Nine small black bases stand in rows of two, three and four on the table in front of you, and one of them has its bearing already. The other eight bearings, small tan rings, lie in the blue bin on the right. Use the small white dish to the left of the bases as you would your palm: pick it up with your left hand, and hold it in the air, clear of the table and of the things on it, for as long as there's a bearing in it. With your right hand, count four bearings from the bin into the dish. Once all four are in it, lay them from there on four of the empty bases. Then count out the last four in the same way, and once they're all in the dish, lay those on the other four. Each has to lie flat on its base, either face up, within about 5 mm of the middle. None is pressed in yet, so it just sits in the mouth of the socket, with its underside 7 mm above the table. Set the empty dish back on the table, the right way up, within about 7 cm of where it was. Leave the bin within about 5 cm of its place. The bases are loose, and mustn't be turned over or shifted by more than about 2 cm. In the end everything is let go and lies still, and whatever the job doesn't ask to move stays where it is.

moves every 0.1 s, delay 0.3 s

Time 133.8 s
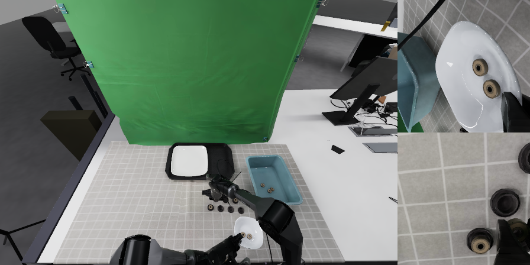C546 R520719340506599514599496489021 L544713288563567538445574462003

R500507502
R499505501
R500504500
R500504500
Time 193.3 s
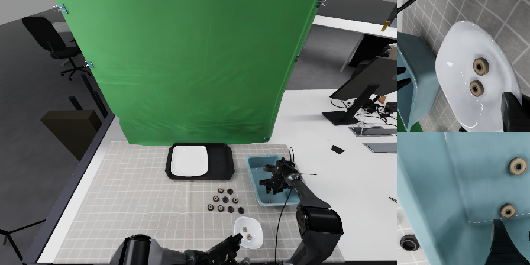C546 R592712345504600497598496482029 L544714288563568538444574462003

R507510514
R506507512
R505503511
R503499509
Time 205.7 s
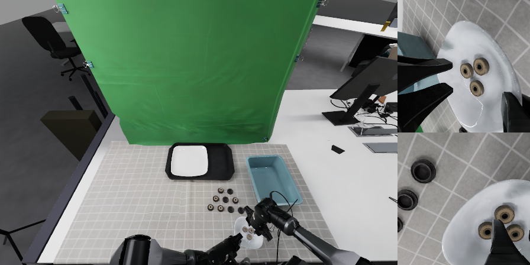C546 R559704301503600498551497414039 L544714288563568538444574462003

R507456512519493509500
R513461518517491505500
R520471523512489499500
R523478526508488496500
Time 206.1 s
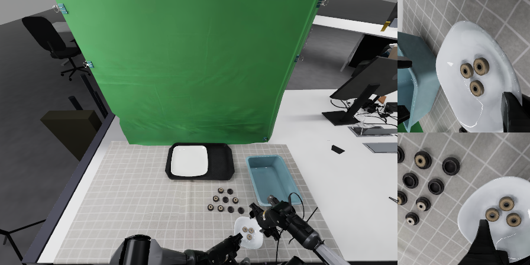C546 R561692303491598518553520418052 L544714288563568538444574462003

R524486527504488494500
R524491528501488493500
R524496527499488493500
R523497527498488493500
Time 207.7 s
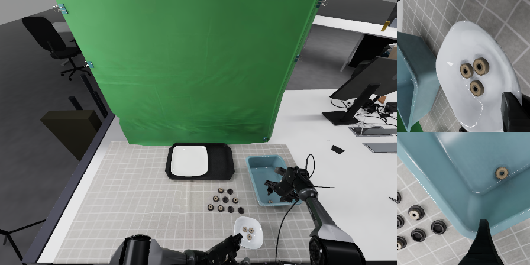C546 R590697333500600506586503449052 L544714288563568538444574462003

R507513511496488500500
R506513510496488500500
R504512509496487500500
R503512509497487500500
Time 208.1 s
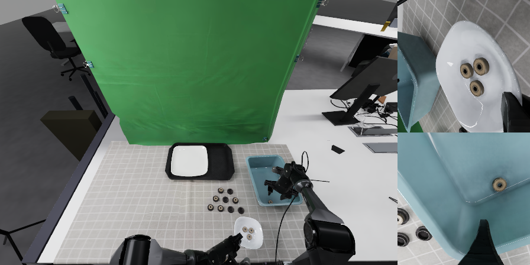C546 R593704336500600497592499460052 L544714288563568538444574462003

R502511508497487500500
R502510507497488500500
R501508507499487500500
R500507507500487500500
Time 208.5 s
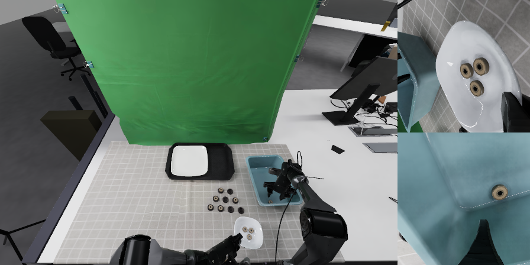C546 R594711337500599490596497472052 L544714288563568538444574462003

R500506508501487500500
R499506508501487500500
R498505507502487500500
R498503507502487500500
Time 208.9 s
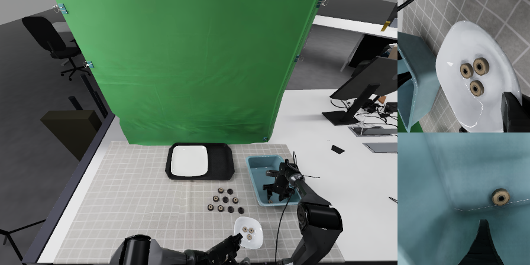C546 R595715337500599485599497484052 L544714288563568538444574462003

R498500506502490500500
R497499505502494500500
R496497504502496500500
R496496504502498500500
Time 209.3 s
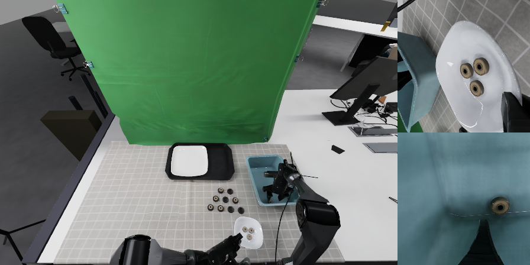C546 R596718338501599485600498495052 L544714288563568538444574462003

R496496504502498500500
R496496504502498500500
R498499504
R500502503
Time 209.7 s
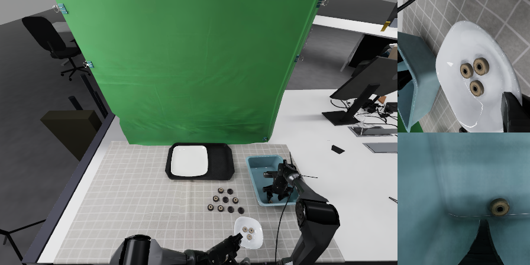C546 R596718338501599485600498497052 L544714288563568538444574462003

R501504502
R502507501
R502508499
R501506498
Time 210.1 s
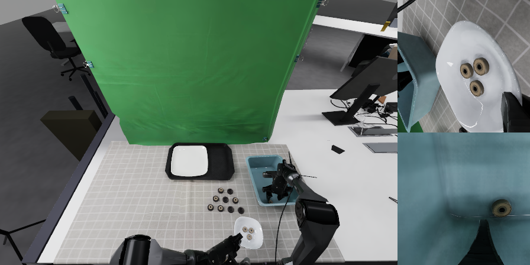C546 R595718339502599486600498498052 L544714288563568538444574462003

R501503498
R501502498
R501501498
R501501498
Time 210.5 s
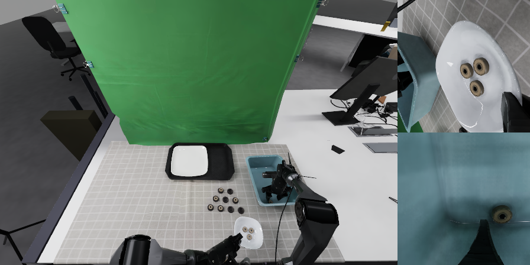C546 R595720339502599487600498499052 L544714288563568538444574462003

hold
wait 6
R498506499500500500476
R497511498500500499476
R496513498500500499487
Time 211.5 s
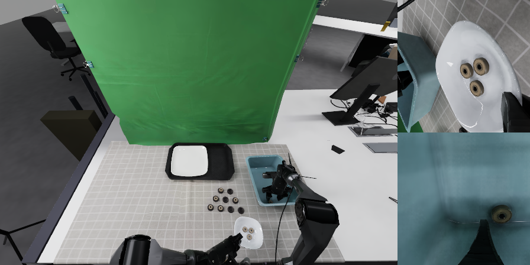C546 R595720339502599486600498499052 L544714288563568538444574462003

R496510499
R497508501
R497508501
R497508501
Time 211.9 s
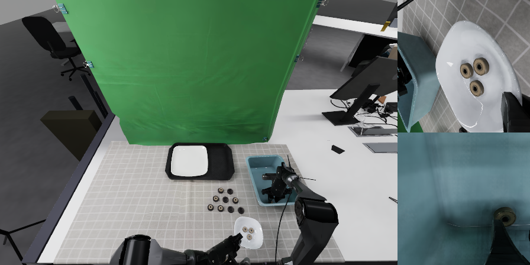C546 R595724338502599486600498499029 L544714288563568538444574462003

R497506501
R498506501
R498506501
R498505500
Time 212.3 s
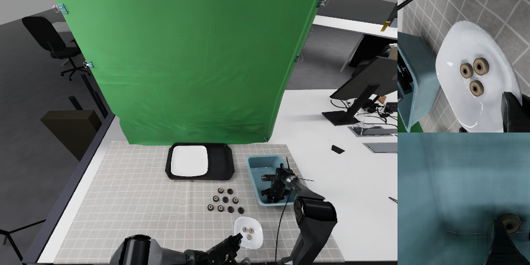C546 R595726338502599486600498498029 L544714288563568538444574462003

R498504500
R498503500
R498501501
R498500501500500500481
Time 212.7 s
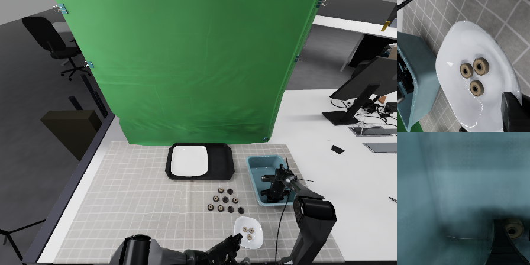C546 R595728338502599486600498499029 L544714288563567538444574462003

R498500501500500500481
R499500501500500500489
R499500500500500500490
R499500500500500500490
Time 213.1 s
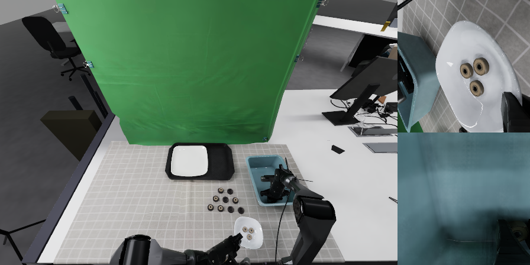C546 R595728338502599487600497499020 L544714288563567538444574462003

hold
hold
hold
hold
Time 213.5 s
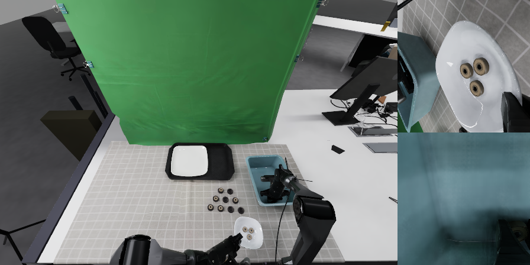C546 R595728338503599487600497498020 L544714288563567538444574462003

R499493500
R499486500
R499473500501506500490
R499459501503513500490
R498445501507518500490
R497437499509520499490
R489436492514520500490
R482437485517520500490
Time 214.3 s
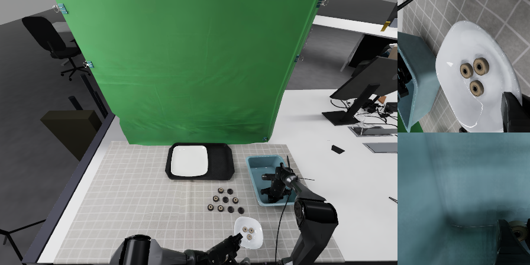C546 R594719338502599487599496490020 L544714288563567538444574462003

R473457477513518501490
R467477470506515502490
R466491467501514503490
R477495477500510503490
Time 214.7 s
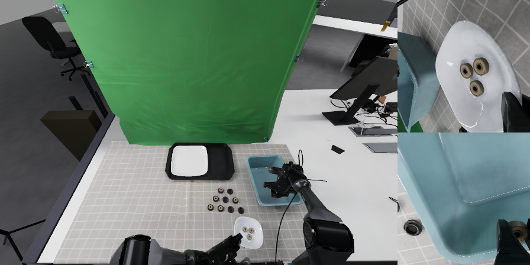C546 R590699335503600504595499468020 L544714288563567538444574462003

R477498478499510503490
R474501475497511502490
R469504470496513502490
R478502477497510501490
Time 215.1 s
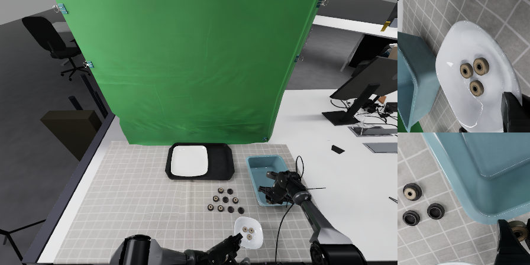C546 R581698326501600504590501457020 L544714288563567538444574462003

R478503477497510501490
R475505475497511500490
R470507470496513499490
R479504478498510499490
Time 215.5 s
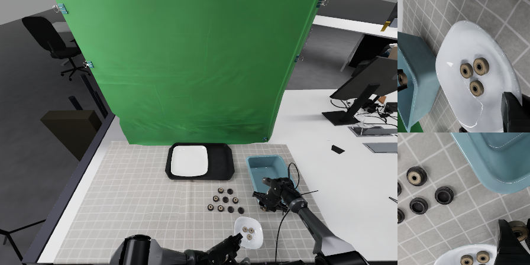C546 R573700319501600500585499448020 L544714288563567538444574462003

R479504479500510499490
R476505477501511500490
R473506474502513499490
R480504482502510499490
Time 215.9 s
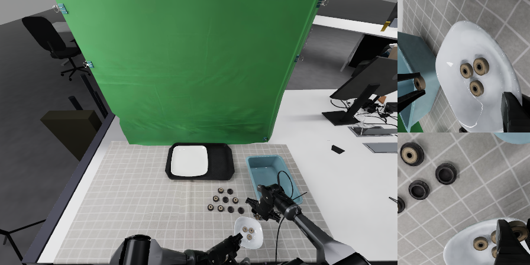C546 R564703311502600496579496439020 L544714288563567538444574462003

R484504485503510499490
R486503487503509499490
R487503488503510499490
R489502490502509500490
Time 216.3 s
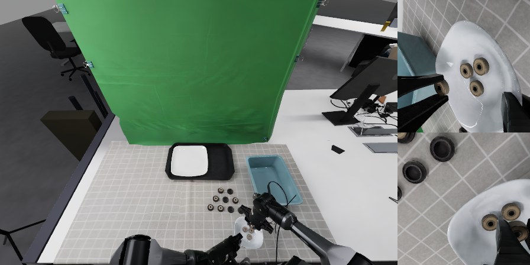C546 R556705303503600496572494431020 L544714288563567538444574462003

R491501492502507500490
R495500495502505500490
R498500497502503500490
hold
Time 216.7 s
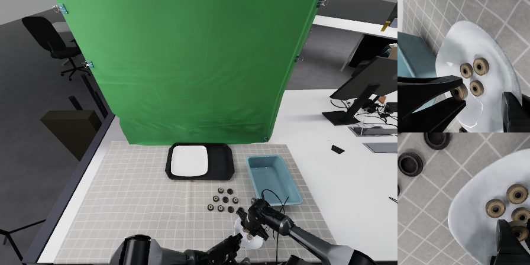C546 R552706299504600497565495424020 L544714288563567538444574462003

R501501500
R501504500
R500506500
R500507499
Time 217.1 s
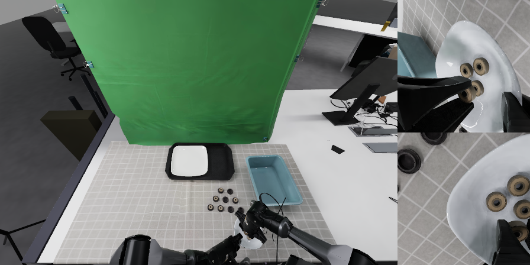C546 R551707298505600497563495422020 L544714288563567538444574462003

R500506499
R501504500
R502502500
R502502501
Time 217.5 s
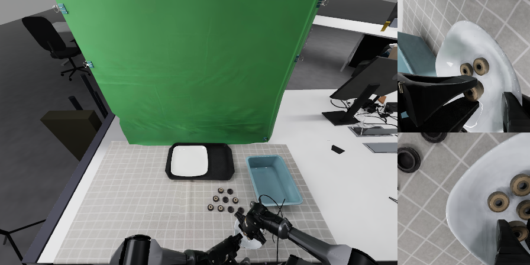C546 R550709297504600498563497422020 L544714288563567538444574462003

R502501501
R502501501
R502501500
hold
hold
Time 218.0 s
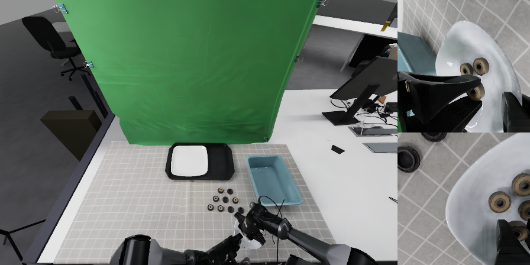C546 R550709297504600499563497422020 L544714288563567538444574462003

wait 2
R498503499
R496507498
R496510498
R497512499
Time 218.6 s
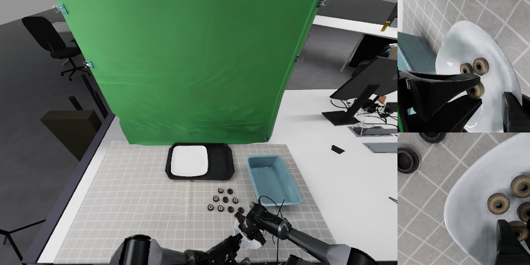C546 R550710297504600499563496422020 L544714288563567538444574462003

R499510500
R499508500
R499504500500500500514
R499502500500500500509
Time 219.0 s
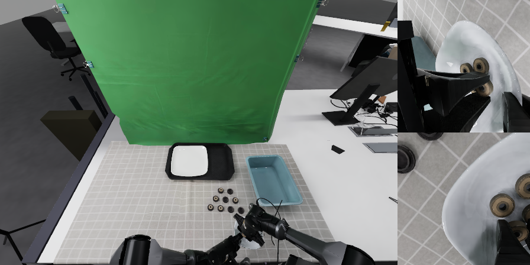C546 R550713297504600499563496422020 L544714288563567538444574462003

R500501499500500500505
hold
hold
hold
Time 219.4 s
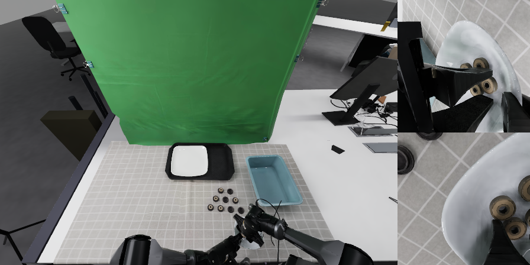C546 R550714297504600499562496422029 L544714288563568538444574462003

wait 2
R500494499
R500487499
R505482503502505498500
R510479506504510496500
R513479509506514494500
R513480509507515493500
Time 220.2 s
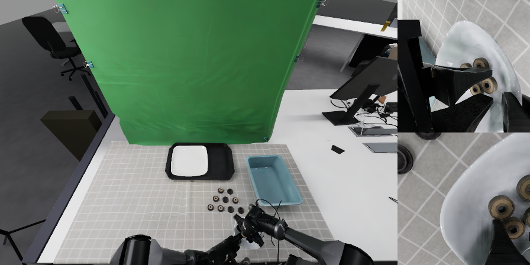C546 R550713296506600498562495422029 L544714288563568538444574462003

R511484508506515492500
R509487507506516492500
R505490506505511495500
R502493504503506498500
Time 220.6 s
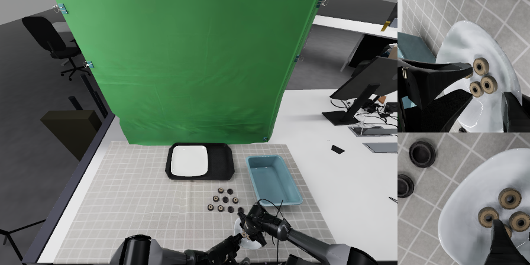C546 R555708298514599503549495413029 L544714288563568538444574462003

R501498503
R501501503
R502503504
R502506504
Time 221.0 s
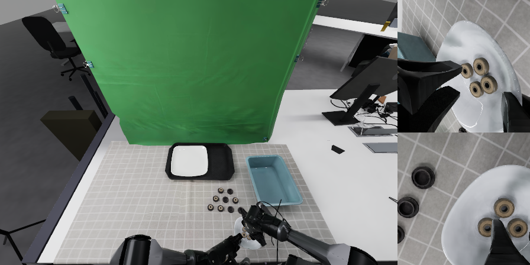C546 R556707299518598505540497409029 L544714288563568538444574462003

R503506503
R502503503
R501501503
R501500502
